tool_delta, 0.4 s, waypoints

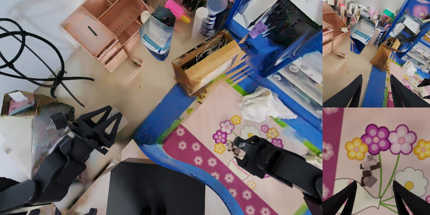R 231 604 -49, -26 95 17, 53 -1 85, 59. L -158 431 58, 60 23 77, 76 -46 -46, 45. Camera 630, -7 98 16, 100 7 0

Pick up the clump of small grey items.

R500495505502500500501 L500500500500500500501
